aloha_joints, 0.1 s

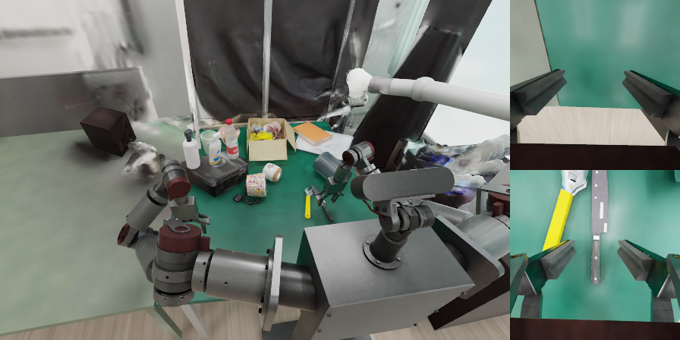R joints 153 -96 -92 -58 1 110 16, 462 -164 46, 17 2 -99, 12 -99 0, 65. L joints 36 48 -65 -115 -80 130 -69, 306 464 149, -2 0 -100, -2 -100 0, 82. Camera -253 277 1004, 72 -9 -69, -13 -99 -1
[0.636, 0.838, -1.135, -2.003, -1.400, 2.274, -1.198, 0.99, 2.678, -1.674, -1.604, -1.008, 0.009, 1.922, 0.273, 0.78]

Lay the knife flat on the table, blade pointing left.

[0.631, 0.844, -1.130, -2.001, -1.400, 2.275, -1.202, 0.99, 2.666, -1.677, -1.605, -0.973, 0.007, 1.880, 0.281, 0.80]
